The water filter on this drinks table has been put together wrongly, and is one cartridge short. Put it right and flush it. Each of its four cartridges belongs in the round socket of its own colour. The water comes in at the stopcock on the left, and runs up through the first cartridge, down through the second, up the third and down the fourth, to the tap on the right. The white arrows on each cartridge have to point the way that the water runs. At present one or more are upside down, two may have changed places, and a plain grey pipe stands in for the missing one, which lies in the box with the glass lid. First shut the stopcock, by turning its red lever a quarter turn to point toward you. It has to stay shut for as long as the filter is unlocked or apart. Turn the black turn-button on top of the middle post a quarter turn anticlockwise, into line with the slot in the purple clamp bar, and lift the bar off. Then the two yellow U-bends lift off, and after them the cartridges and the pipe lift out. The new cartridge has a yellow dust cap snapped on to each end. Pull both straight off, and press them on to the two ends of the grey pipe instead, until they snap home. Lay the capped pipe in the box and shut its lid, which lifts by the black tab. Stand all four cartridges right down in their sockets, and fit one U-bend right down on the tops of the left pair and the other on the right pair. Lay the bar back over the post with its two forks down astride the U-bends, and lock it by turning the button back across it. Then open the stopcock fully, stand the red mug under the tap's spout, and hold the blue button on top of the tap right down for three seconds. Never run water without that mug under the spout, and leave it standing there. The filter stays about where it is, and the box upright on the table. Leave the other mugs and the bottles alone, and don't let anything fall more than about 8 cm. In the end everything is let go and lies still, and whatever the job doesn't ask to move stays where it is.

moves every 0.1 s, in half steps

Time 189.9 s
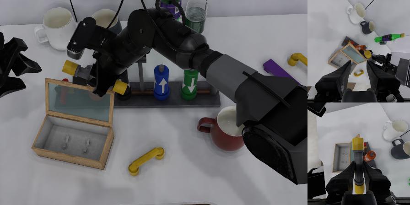C558 R465637351443582512522502597021 L438620342533581549575446538042

R476548451503504463490 L455500449507526538500
R470564453504506462490 L457498452506524537500
R473560465504506467490 L469500461503520528500
R472560466507506470490 L472500463502516527500
R467558468508506472490 L470500465502516527500
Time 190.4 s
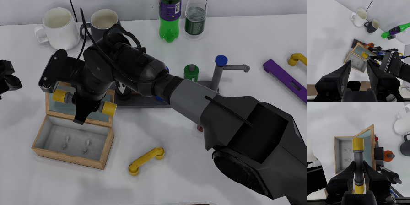C558 R459648342463592515524493597021 L430619334521584549589463525042

R466554466510506473490 L470500465502516527500
R469550466510504476490 L473500468501514524500
R476542470511504480490 L477502472500512520500
R482534479510504484490 L483502477500510517500
R486526486510504487490 L486502480499510513500
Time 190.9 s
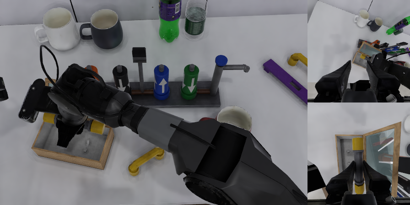C558 R452657335475594522523484596021 L425618329513586550595476518042

R491518492507502490490 L490502484499508510500
R493516493506502491490 L491502486497506508500
R496514493506502491490 L493502487499504507500
R496514493506504491490 L494502486499504507500
R494514492507502493490 L494502486499506507500
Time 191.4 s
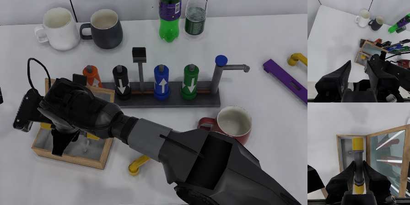C558 R450660333479595525523480595021 L423618328510586551597480515042

R494514492507502493490 L494502489499506507500
R496512493506502494490 L496502490497506506500
R499508499504502496490 L497502492
R501504501 L499502493
R503502503 L500502492
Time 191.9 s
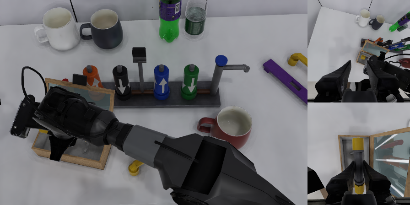C558 R449662332481595526523478595021 L423618327509586550598482513042

R503500503 L500502494
R503502503 L500502494
L500502494
hold
hold
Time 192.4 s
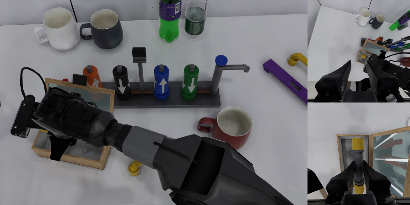C558 R450662332482594528523477595021 L423618326509586549598483513042

hold
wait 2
R501510501501498501490
R501520504501494504490
R500534506501496504490
R496532507503496506490
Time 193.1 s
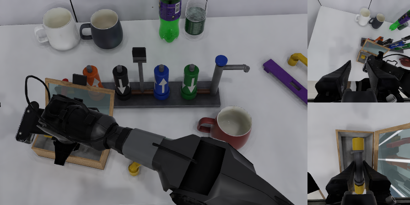C558 R450667332482595527521477595021 L423618326509587549598483513042

R494520509503498506490
R497520508
R499520507
R500524506
R500522506
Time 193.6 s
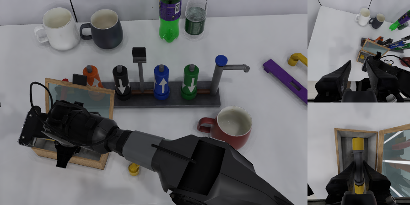C558 R449671332480594528520476595021 L423618326509587549598483513042

R501522507
R501522507
R501522504
R501520504
R501514504
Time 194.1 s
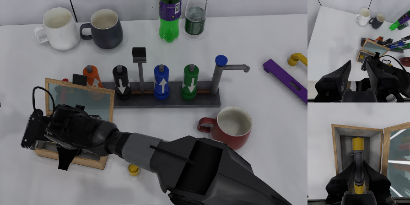C558 R449674332480594528520476595021 L423618326509587549598483513042

R503510506
R503506506
R503506506
R501504504
R500504506
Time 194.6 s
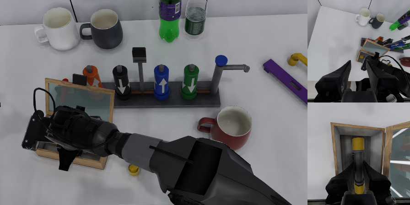C558 R449675332480594528520476595021 L423618326509587549598483513042

R501502504
R501502504
hold
hold
hold
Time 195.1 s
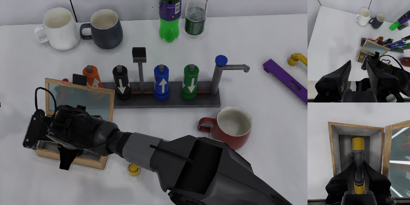C558 R449675332480594528521476595021 L423618326509587549598483513042

hold
hold
R500500500500500500514
R500500500500500500514
R500500500500500500509
hold
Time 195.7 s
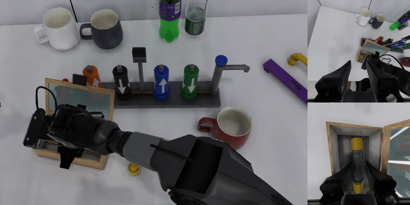C558 R450675333480594528521476595033 L423618326509587549598483513042

hold
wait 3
R504474490
R510448482
R515428476
R515416473
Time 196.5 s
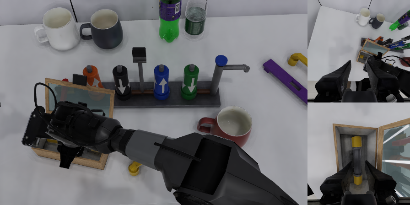C558 R451669331480594528521476595033 L423618326509587549598483513042

R525418486 L509504508497492494492
R538428501500498503500 L516508516494486492492
R550432513 L521512524491480486495
R557432520500496506500 L526512531490478484500
R554432522501496507500 L524510535491478486500
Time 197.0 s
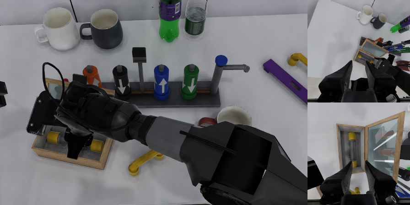C558 R460655332479593529521476595033 L426620328510589545595478523034

R551430522503496508500 L526510534493478487500
R551430520503496508500 L527510535493476487500
R552430518503496508500 L526510537493476487500
R538446513503498508500 L520506531493482490500
R540446514503498508500 L521506530494482492500
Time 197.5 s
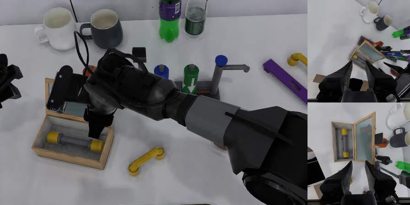C558 R470643337474592530522475594033 L430623333510591540588473539034

R544442515504498510500 L526508531493480490500
R552434515506496511500 L528512534491476489500
R540446514506498508500 L523510528494480492500
R540444514507498510500 L523508528493480493500
R545442514507498510500 L524510530493478493500
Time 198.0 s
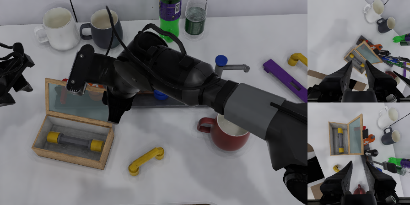C558 R480632341470589533523473594033 L434625337510593536580471552034

R554436514509496511500 L530512532491476492500
R541446513507498510500 L524510524493482493500
R541446513507498510500 L524512524493480493500
R547442513510500510500 L526512525491478494500
R554436514511498511500 L530516527490474493500
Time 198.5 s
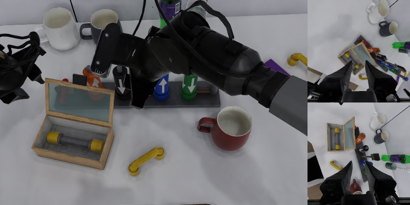C558 R490621344465586538524470592033 L439627342509594533570470565034

R540448511510500510500 L523512520491482494500
R540448511510500510500 L526514523490478493500
R547444513510500510500 L533518527489474494500
R538450507510500510500 L531518525489474494500
R537452508510500510500 L535520527487470493500
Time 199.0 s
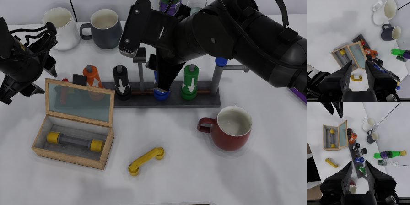C558 R500611347461581544528465590033 L444630346508595529556472578034

R533456507509500508500 L538522530484464493500
R520470503506498506500 L531518523489474494500
R510480499504498504500 L528518520490474496500
R503490497 L528518520490476496500
R499494496 L530518521490474496500
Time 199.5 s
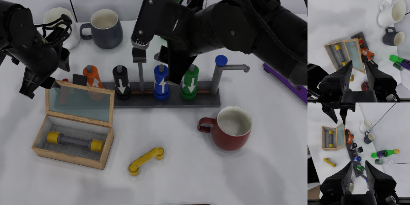C558 R503608348459579546528463589033 L449633351507597524539476589034

R497492497 L527516518492476497500
R497492497 L523514514493480499500
R499492499 L520512511493484499500
R499494499 L518512510493486499500
L514510508494492500500
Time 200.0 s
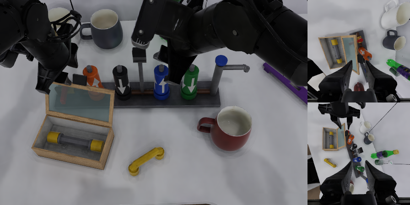C558 R502607348458578546528463589033 L453635354506598521527478594034

L516510507494492500500
L516510507496490499500
L516510507496490499500
L511508506496494499500
L508506503
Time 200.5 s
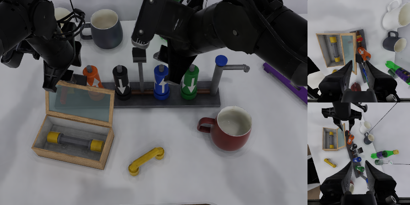C558 R502607348458578546528463589033 L454636355506598520521479595034

L507506501
L507506499
L507506499
L507506499
L506504500
L504502499
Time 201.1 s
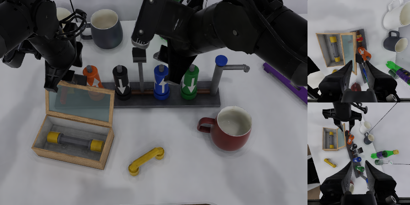C558 R502607348458578546528463588033 L455637356505598519521480596034

L503500500
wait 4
L501518501
L504536504
L504550504
L506556506
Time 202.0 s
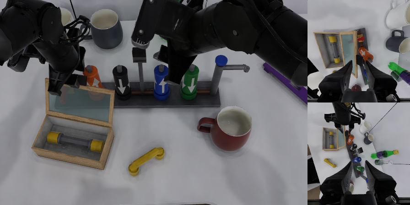C558 R502607348458578546528463588033 L455641355505598518521482596034

L503540497
L500526489
L497506480
L494490472
L489478458500500503500
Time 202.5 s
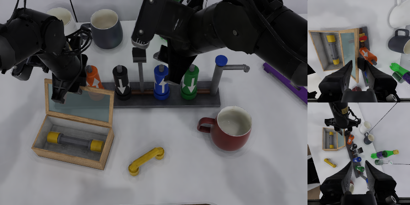C558 R502607348458578546528463589033 L456645354506598519521480596034

L486474446
L483474429
L477476415
L476486405494500503500
L474496401494500503500
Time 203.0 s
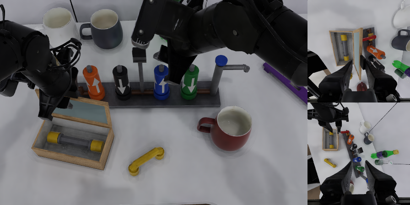C558 R502607348458578546528463588033 L453640340506598519521480596034

L479502431494500503500
L480512432
L479520428
L483518443
L483528446499500501500
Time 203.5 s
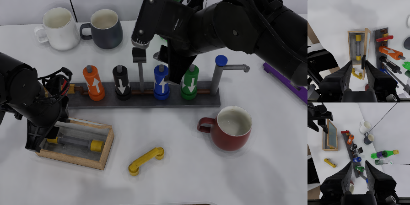C558 R502607348458578546528463588033 L450643326504599515521485597034

L483536446
L486530458
L487542459
L489550460501500501500
L490542468
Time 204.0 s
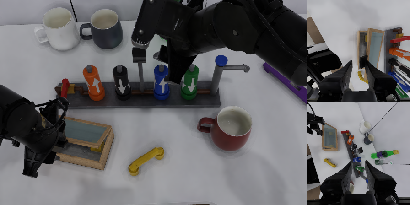C558 R502607348458578546528463588033 L448651316504599513520486597034

L490542476
L493542484
L494542486
L493540487501502501500
L494528492
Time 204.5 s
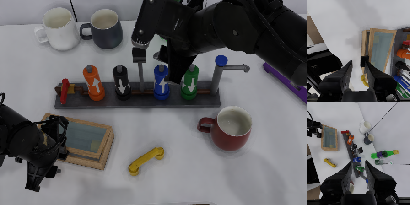C558 R502607348458578546528463588033 L447658313504599514520486597034

L496526493
L496524496
L496526496
L496526496
L496524496
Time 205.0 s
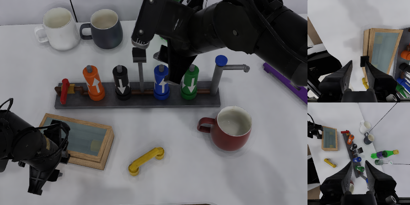C558 R502607348458578546528463588033 L447662312503599514520486597034

L494524494
L496522496
L496516496
L496510496
L496508496
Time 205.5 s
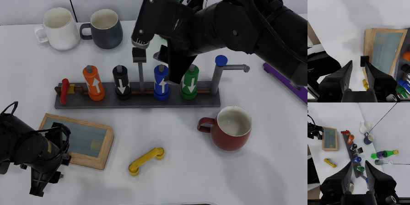C558 R502607348458578546528463588033 L446664312503599514520486597034

L496508496
L496508496
L496508496
L496508496
L496508496
R523512508496504501500 L496480493
R544524518493506501500 L496452490
R564534527490508501500 L499442490500504500500
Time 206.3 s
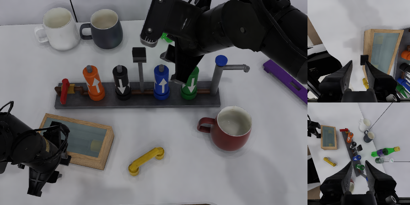C558 R507609350458579545531466589033 L446661312503599514521485597034

R569538529490510501500 L501444493501506499500
R565536525492510503500 L506454494503506497500
R565536525492510503500 L513470499504512496500
R565536525492508503500 L518484501506518497500
R568538528492510503500 L521492504507524496500
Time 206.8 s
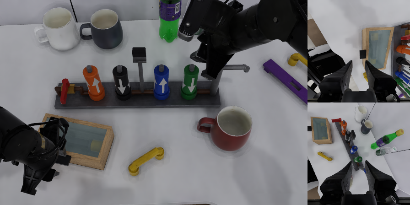C558 R522617355461581543539473588033 L448655311504599515527484595034

R548528520494506503500 L517494506507518496500
R548532520493506504500 L520496508508520494500
R557540522492508503500 L525498508510524493500
R565548525490510504500 L528498508511530494500
R548542520492508503500 L521500504507522496500
